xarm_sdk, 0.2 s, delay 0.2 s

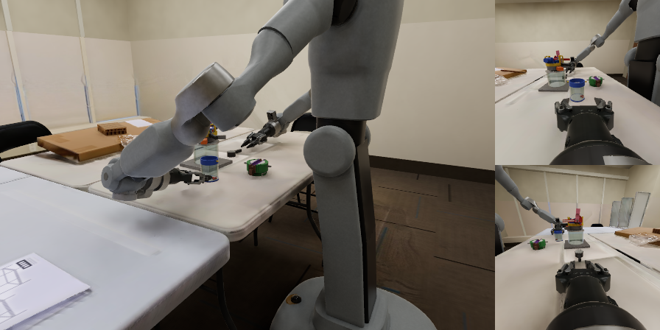R 488 -252 29, 17 95 -25, 98 -18 1, 31. L 387 200 38, -1 -97 -26, -100 1 0, 80. Camera -246 975 371, 49 -82 -29, -86 -51 0
right.set_servo_cartesian([487.8, -252.4, 29.3, 178.4, -75.3, 81.4])
right.set_gripper_position(260)
left.set_servo_cartesian([386.6, 200.0, 38.0, -179.3, -75.0, -91.4])
left.set_gripper_position(669)

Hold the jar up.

right.set_servo_cartesian([487.7, -252.4, 29.3, 178.6, -75.3, 81.2])
right.set_gripper_position(271)
left.set_servo_cartesian([394.2, 199.2, 35.0, -180.1, -74.8, -91.0])
left.set_gripper_position(673)
